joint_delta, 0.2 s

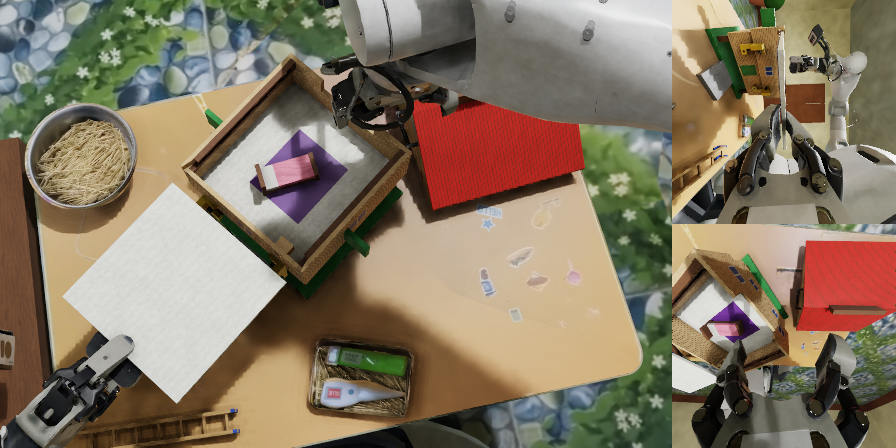R joints 11 -69 -27 -81 31 45 62, 472 -90 175, 9 1 -100, 15 -99 1, 100. L joints 85 -18 -16 -105 -33 -53 8, 279 194 151, 65 -76 0, -1 0 100, 5. Camera 164 8 949, 25 -4 -97, -14 -99 0

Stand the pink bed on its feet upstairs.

R512616487412466479433513 L500500499500499500498495
